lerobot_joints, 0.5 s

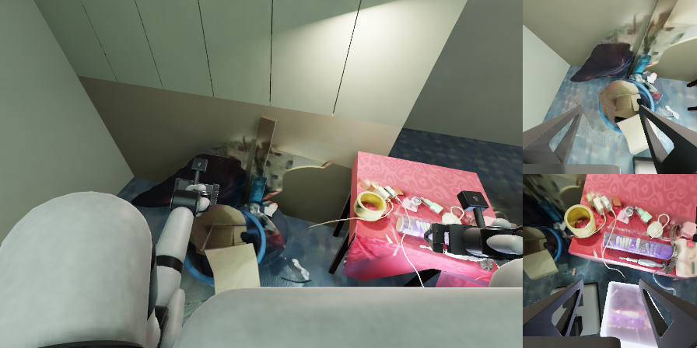R joints 38 33 45 -142 35 76 -13, 360 -404 169, 53 -6 -84, -12 -99 0, 89. L joints 6 15 0 -98 0 40 -1, 589 280 93, 74 12 -66, -3 -98 -21, 89. Torso joints 669. Base. Camera 64 61 712, 69 0 -72, 0 -100 0
{"right_j1.pos": 37.7, "right_j2.pos": 33.3, "right_j3.pos": 45.3, "right_j4.pos": -141.7, "right_j5.pos": 34.9, "right_j6.pos": 75.6, "right_j7.pos": -13.4, "right_grip.pos": 99, "left_j1.pos": 6.0, "left_j2.pos": 15.2, "left_j3.pos": -0.1, "left_j4.pos": -97.9, "left_j5.pos": -0.2, "left_j6.pos": 40.0, "left_j7.pos": -1.0, "left_grip.pos": 99, "t1.pos": 669.3, "forward.pos": 0.0, "left.pos": 0.0, "turn_left.pos": 0.0}

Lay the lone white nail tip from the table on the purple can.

{"right_j1.pos": 37.7, "right_j2.pos": 33.3, "right_j3.pos": 45.3, "right_j4.pos": -141.7, "right_j5.pos": 34.9, "right_j6.pos": 75.6, "right_j7.pos": -13.4, "right_grip.pos": 99, "left_j1.pos": 6.0, "left_j2.pos": 15.2, "left_j3.pos": -0.1, "left_j4.pos": -97.9, "left_j5.pos": -0.2, "left_j6.pos": 40.0, "left_j7.pos": -1.0, "left_grip.pos": 99, "t1.pos": 669.3, "forward.pos": 23.6, "left.pos": -5.9, "turn_left.pos": 0.0}
